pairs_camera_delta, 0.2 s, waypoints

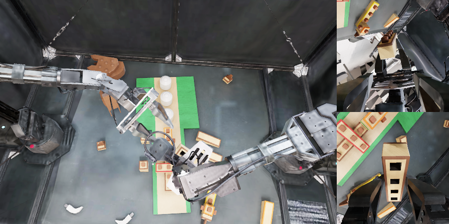R 79 145 680, 17 -3 98, 58 -80 -13, 31. L -16 60 642, 74 65 17, 66 -68 -31, 56. Camera 867, 1 -44 -90

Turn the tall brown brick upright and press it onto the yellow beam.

R: position x=-3 y=-6 z=-8 rotation rx=+0.1 ry=-1.4 rz=+1.1 grip=-31 | L: position x=+4 y=+12 z=+8 rotation rx=-7.1 ry=-5.5 rz=-4.8 grip=+1
